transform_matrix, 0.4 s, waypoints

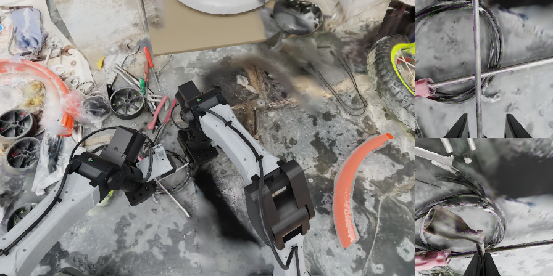R 327 -7 94, -15 25 -96, -87 -50 1, 3. L 254 96 109, 14 -27 -95, -86 -52 2, 28. Camera 51 -50 859, 40 0 -91, -1 -100 0
right matrix: 0.477 -0.865 -0.154 0.327 -0.829 -0.502 0.248 -0.007 -0.292 0.009 -0.956 0.094; gripper: 0.003
left matrix: 0.499 -0.855 0.140 0.254 -0.811 -0.518 -0.273 0.096 0.306 0.023 -0.952 0.109; gripper: 0.028

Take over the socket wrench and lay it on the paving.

right matrix: 0.508 -0.845 -0.164 0.322 -0.806 -0.534 0.256 -0.028 -0.304 0.002 -0.953 0.097; gripper: 0.000
left matrix: 0.638 -0.748 0.183 0.274 -0.711 -0.664 -0.233 0.126 0.296 0.019 -0.955 0.138; gripper: 0.029
